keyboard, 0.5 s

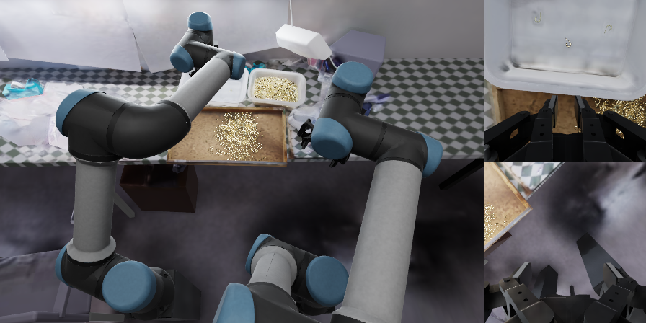R 224 711 416, -1 100 -3, 77 -2 -64, 85. L -124 879 825, 0 100 0, 100 0 -1, 21. Camera 1018, 1 88 48, 100 -1 0

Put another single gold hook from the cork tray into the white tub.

L> f3 s5 e1 x1
